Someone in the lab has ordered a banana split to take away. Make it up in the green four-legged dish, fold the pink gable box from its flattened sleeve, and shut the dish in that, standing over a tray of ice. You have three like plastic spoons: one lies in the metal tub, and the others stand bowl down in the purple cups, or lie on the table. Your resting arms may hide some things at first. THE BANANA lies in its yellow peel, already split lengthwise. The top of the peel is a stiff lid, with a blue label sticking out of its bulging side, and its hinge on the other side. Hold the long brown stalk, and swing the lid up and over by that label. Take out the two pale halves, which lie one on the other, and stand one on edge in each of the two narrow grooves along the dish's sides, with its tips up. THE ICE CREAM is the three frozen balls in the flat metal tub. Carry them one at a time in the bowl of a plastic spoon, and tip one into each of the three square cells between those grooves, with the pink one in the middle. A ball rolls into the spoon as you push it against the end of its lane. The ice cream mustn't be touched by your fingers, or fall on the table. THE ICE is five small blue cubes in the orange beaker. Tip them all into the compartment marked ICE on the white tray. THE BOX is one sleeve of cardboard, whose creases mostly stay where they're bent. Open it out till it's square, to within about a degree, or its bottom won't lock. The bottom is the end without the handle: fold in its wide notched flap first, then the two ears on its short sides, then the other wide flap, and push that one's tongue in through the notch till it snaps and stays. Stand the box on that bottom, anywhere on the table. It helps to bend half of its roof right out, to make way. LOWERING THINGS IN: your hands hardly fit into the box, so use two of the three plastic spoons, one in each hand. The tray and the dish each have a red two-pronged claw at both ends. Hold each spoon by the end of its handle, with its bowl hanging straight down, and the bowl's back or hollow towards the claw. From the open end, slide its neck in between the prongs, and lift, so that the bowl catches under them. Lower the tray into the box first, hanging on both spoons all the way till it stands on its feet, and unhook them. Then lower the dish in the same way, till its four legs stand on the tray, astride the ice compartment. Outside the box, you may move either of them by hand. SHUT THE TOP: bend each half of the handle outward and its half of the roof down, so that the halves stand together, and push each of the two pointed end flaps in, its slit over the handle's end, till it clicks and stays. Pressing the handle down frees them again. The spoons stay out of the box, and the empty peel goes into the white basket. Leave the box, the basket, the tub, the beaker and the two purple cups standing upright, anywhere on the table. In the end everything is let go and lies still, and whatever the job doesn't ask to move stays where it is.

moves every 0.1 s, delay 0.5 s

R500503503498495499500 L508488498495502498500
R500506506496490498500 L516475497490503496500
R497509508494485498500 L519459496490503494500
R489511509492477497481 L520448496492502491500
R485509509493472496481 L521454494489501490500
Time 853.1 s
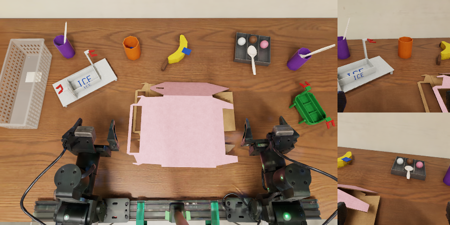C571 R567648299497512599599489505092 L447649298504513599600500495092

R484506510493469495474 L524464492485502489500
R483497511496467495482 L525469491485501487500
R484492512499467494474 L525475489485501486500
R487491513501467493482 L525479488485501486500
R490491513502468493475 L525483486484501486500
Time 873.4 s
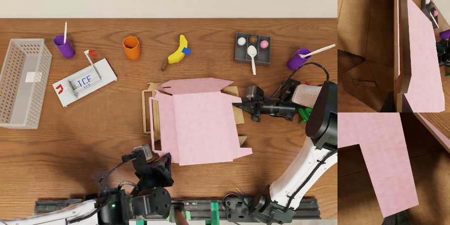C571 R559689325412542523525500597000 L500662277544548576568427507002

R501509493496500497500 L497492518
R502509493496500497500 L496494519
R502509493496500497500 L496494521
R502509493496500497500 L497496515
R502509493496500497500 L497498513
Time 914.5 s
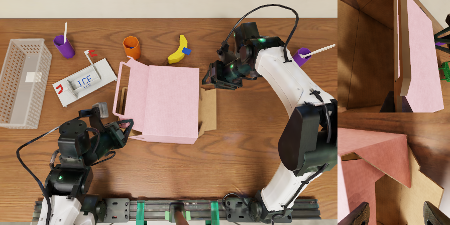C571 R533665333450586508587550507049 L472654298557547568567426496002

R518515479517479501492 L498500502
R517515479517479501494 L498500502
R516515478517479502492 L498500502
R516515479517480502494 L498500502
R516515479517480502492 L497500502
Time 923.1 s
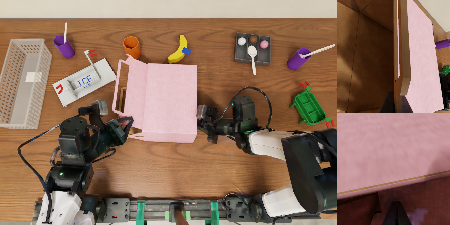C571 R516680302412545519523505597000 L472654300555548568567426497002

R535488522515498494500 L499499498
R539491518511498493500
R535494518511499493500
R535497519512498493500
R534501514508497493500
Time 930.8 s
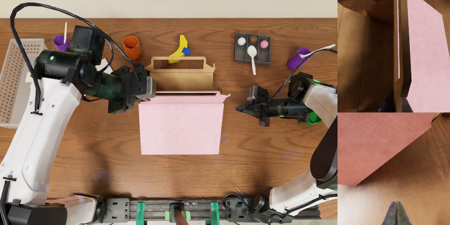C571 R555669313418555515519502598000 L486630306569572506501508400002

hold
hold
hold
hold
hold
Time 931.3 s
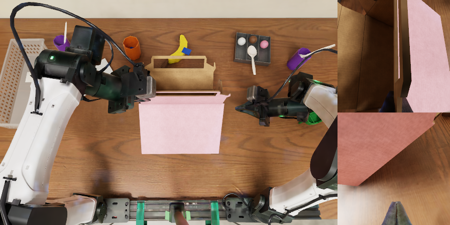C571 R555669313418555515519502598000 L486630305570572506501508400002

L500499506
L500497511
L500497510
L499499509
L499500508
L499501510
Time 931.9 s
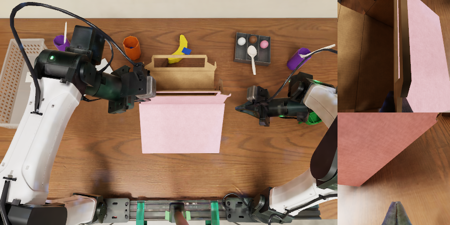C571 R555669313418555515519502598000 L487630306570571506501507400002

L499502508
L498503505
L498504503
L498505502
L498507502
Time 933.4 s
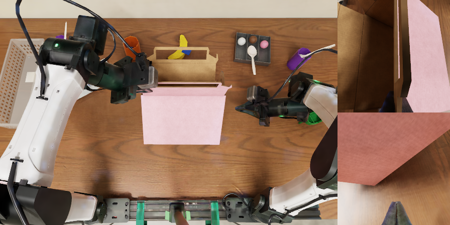C571 R555669313418555515519502598000 L487630312570571507500509400002

L499506498497499501498
L499507498497499501498
L499507499497499501498
L499507499497499501498
L499507499497499501498
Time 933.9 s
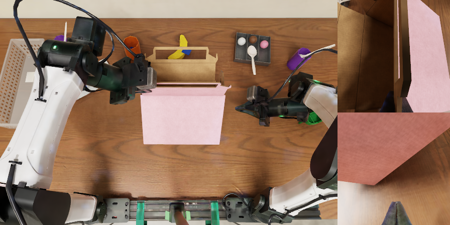C571 R555669313418555515519502598000 L487630312571570507500511401002

L500506499496499501498
L500506498496499501498
L500506499496499501498
L500505489500499501498
L500503480504499501498
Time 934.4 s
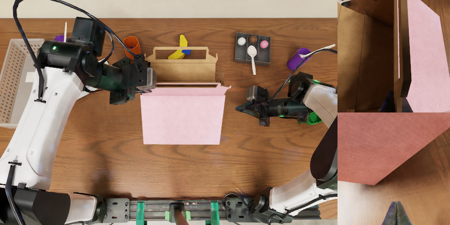C571 R555669313418555515519502598000 L487630312571570508500511401002

L499504469507499502498
L499505465508499502498
L500507464509499503498
L501508465509499503498
L501509466510498503498
L500510466510498503498
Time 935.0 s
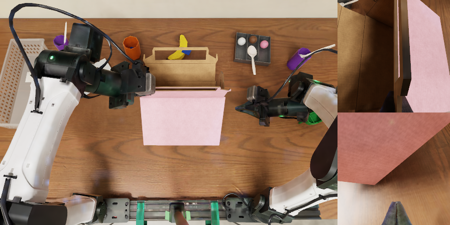C571 R555669313418555515519502598000 L486629307572568513501518402002

L499511466510498503498
L499511468510498503498
L498512471511497502498
L498511472512497502498
L497508477512496502498
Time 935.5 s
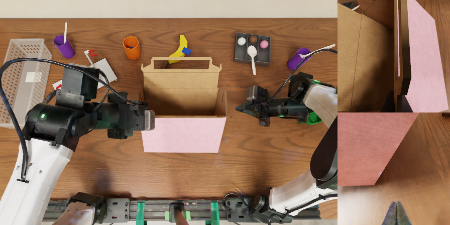C571 R555669313418555515519502598000 L487631292572566523500533406002

L496503483512495502498
L496498489512494501498
L496493497511494500498
L495494499510495500498
L496495500509495500498
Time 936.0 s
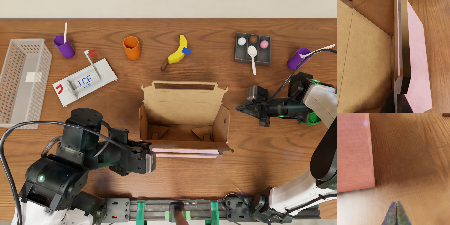C571 R555669313418555515519502598000 L487638276572563529498545410002

L496496498508496500498
L496498498507496500498
L496498499506496500498
L496500499505496500498
L496501498504496500498
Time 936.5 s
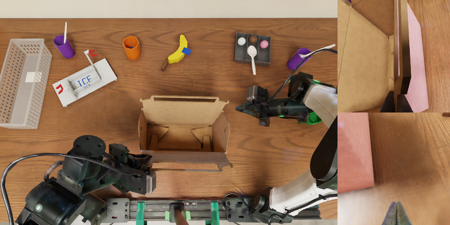C571 R555669313418555515519502598000 L487641269571560536498553415002

L496502498503496500498
L496502499502495501498
L497501501501495501498
L496501502500495500498
L496501503500496500498
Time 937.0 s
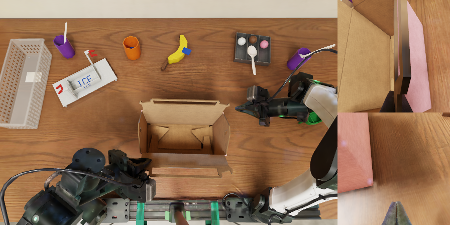C571 R555669313418555515519502598000 L487641267572557540498559419002

L496501503500496500498
L496501502500496500498
L496501502500496500498
L496501503500497501498
L498501502
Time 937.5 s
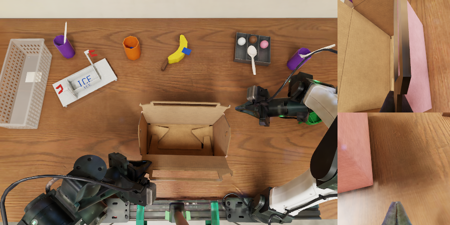C571 R555669313418555515519502598000 L488642266572556541498560420002

L498501501
L498501502
L498501502
L498501501
hold
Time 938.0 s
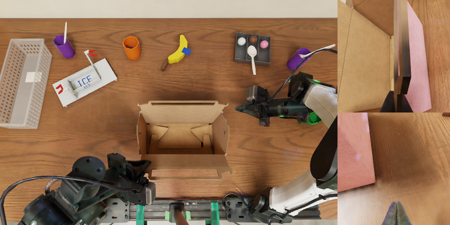C571 R555669313418555515519502598000 L487641266571556543501560420002

hold
L499500502
L499499502
L499499502
L499499502
L499499502501499501528
L499499502501499501528
L502495501502501498517
L506490497502504495500
L507490496502504495500
L507490496502505495500
L491487496500502496500
L475484496499500496500
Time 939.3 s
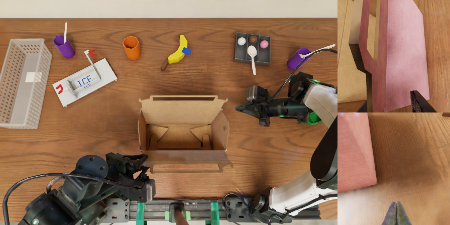C571 R555669313418555515519502598000 L485644268566560545501559419029

L471478496501501497500
L480477505504505494500
L487483515505507494500
L486493523503506495500
L492492517505507496500
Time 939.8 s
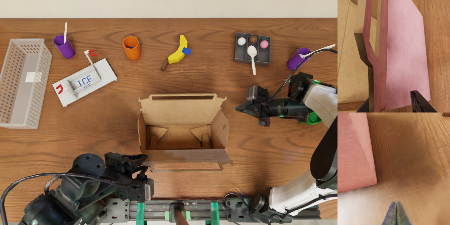C571 R555669313418555515519502598000 L480645268564563545506554416029

L490492520506505497500
L486494525504501497500
L479499532501497497500
L484496525502498498500
L485496526501497499505
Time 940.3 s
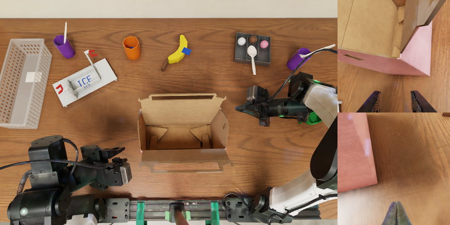C571 R555669313418555515519502598000 L469646274563563545515548413029

L483497532501495499505
L478501538498493498500
L483500527497493497500
L485500529496492498500
L485501535496490498500
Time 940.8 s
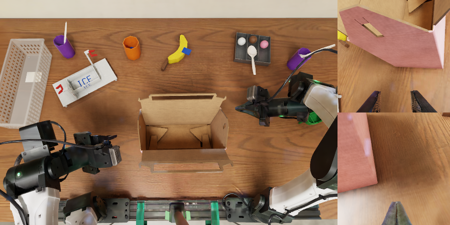C571 R555669313418555515519502598000 L463649283564562546519545413031

L482505541494488498500
L487505528493490498500
L493504529493490498500
L496505537493490498500
L497508543491488497500
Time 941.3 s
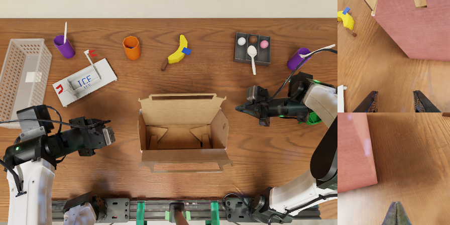C571 R555669313418555515519502598000 L456652296561562549527541413033

L497506531492489497500
L501506531492488498506
L506506536492488498506
L510510542491487497500
L505507532492488498500
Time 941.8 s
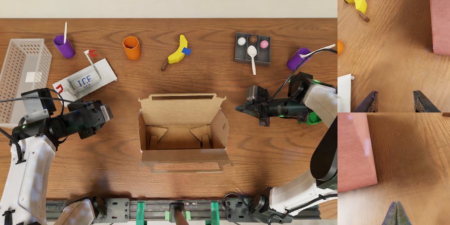C571 R555669313418555515519502598000 L453658310557565550539532414033

L509506531492488498500
L513505535493488498500
L519507541493487498500
L513506530493489499500
L514506529494488499500
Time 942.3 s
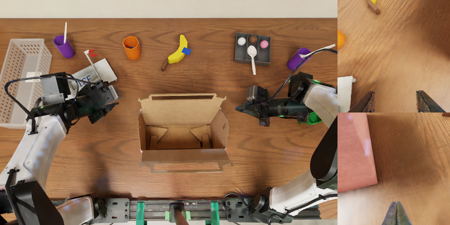C571 R555669313418555515519502598000 L456663321554568550548523416039

L518505533495488499500
L524507538494487499500
L517505529495489499500
L517505530495489499500
L521505533496489499500
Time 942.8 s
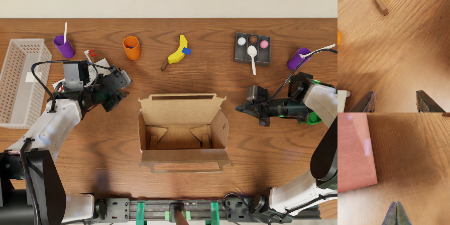C571 R555669313418555515519502598000 L463668331550571549558514420039

L526506536496489499500
L521505528496490499500
L516503525497490500500
L514501524498491500500
L515502523498492500500
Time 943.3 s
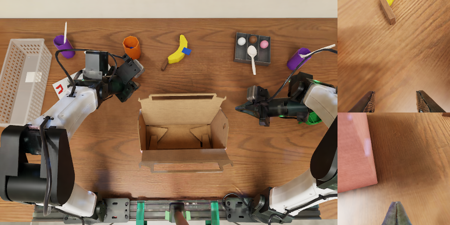C571 R555669313418555515519502598000 L472672341546574548566507425039

L513503519498493500500
L510502516498494500500
L508501515499495501500
L507501514499496501500
L507502512499496501500
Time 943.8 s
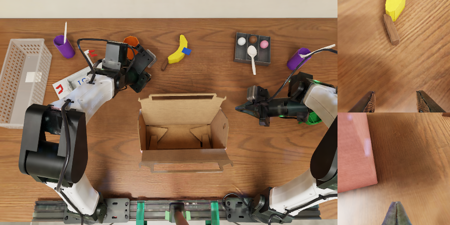C571 R555669313418555515519502598000 L480675349544576548572502431039

L507502512499497501500
L508502512499497501500
L506501511500497501500
L504500508
L502500507
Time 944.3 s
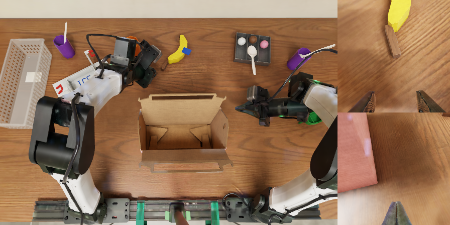C571 R555669313418555515519502598000 L484676353542577548576499435039

L502499507
L502499507
L502499507
L502500505
L501501503
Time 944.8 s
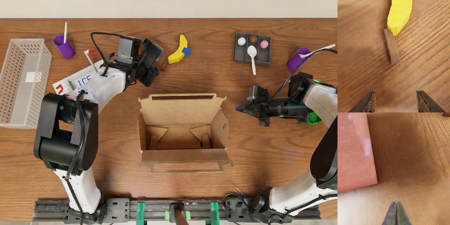C571 R555669313418555515519502598000 L486677354541578548577498436039

hold
hold
hold
hold
L506508507499502500500
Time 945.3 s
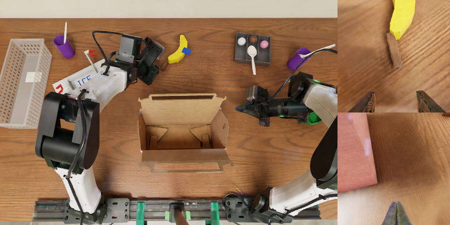C571 R555669313418555515519502598000 L487677356540577549578499437039

L513515514499504500500
L511514510500504500500
L511516507500504500500
L511512509501504500500
L513511513502505499500
L510507509502504499500
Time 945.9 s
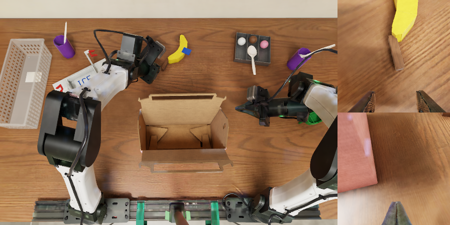C571 R555669313418555515519502598000 L487678358540578549578500437039

L508505507502503499500
L508503507502503499500
L509504508502503499500
L508505507502503499500
L507505505502502499500
